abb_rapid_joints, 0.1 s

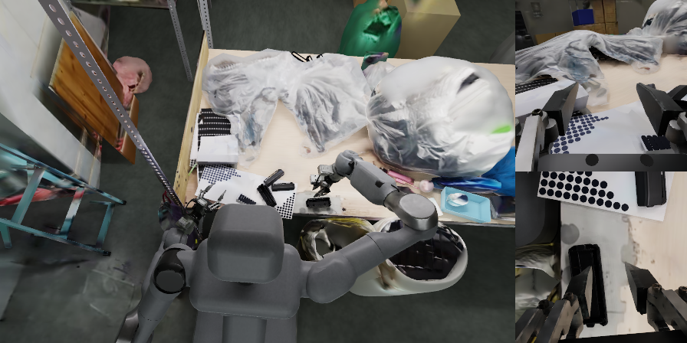R joints 51 33 -107 91 34 -7 -58, 453 -281 86, -6 25 -97, 98 17 -1, 37. L joints 100 -64 -37 -121 -17 -14 22, 398 174 169, 87 -50 0, -49 -86 -12, 62. Camera -109 -20 1342, 46 2 -89, 9 -100 2
T_ROB_R: MoveAbsJ [51.2,32.7,-106.9,90.7,34.2,-7.1,-58.2], vmax, fine, tool0;
T_ROB_R: g_MoveTo 37.0;
T_ROB_L: MoveAbsJ [100.1,-64.3,-36.7,-120.7,-17.0,-14.2,22.1], vmax, fine, tool0;
T_ROB_L: g_MoveTo 61.9;

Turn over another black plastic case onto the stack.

T_ROB_R: MoveAbsJ [47.6,40.2,-103.7,84.9,38.5,-9.5,-61.0], vmax, fine, tool0;
T_ROB_R: g_MoveTo 34.2;
T_ROB_L: g_MoveTo 62.6;
